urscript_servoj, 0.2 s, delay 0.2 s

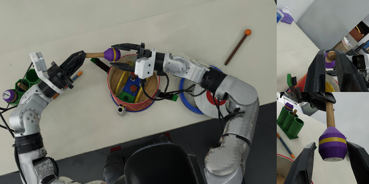R joints -68 -49 70 13 40 -28 11, 359 27 190, 39 92 -1, 74 -31 60, 41. L joints -43 53 -9 17 -92 42 -39, 366 111 230, 49 -86 13, -67 -28 68, 12. Camera 86 30 932, 21 -5 -98, -24 -97 0
servoj([-1.1810, -0.8576, 1.2280, 0.2249, 0.6903, -0.4877, 0.1995]) # right
rq_move(126) # right
servoj([-0.7540, 0.9263, -0.1619, 0.2896, -1.6114, 0.7264, -0.6819]) # left
rq_move(218) # left

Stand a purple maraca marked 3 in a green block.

servoj([-1.1885, -0.8562, 1.2293, 0.2341, 0.6903, -0.4892, 0.1993]) # right
rq_move(255) # right
servoj([-0.7523, 0.9256, -0.1610, 0.2895, -1.6122, 0.7241, -0.6818]) # left
rq_move(255) # left
